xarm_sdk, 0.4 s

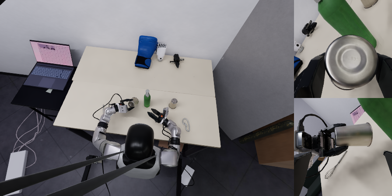R 306 -28 115, 50 86 10, 63 -28 -73, 80. L 352 108 110, 52 -82 -23, -72 -28 -63, 50. Camera -96 -24 1053, 47 3 -88, 11 -99 2
right.set_servo_cartesian([305.9, -27.5, 114.8, -82.2, -42.7, -35.2])
right.set_gripper_position(836)
left.set_servo_cartesian([351.6, 108.2, 109.9, -110.4, -47.6, -132.3])
left.set_gripper_position(518)

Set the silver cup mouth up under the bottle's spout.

right.set_servo_cartesian([293.7, -26.9, 119.8, -82.2, -26.0, -22.9])
right.set_gripper_position(847)
left.set_servo_cartesian([317.5, 86.7, 127.0, -97.6, -38.4, -147.2])
left.set_gripper_position(97)
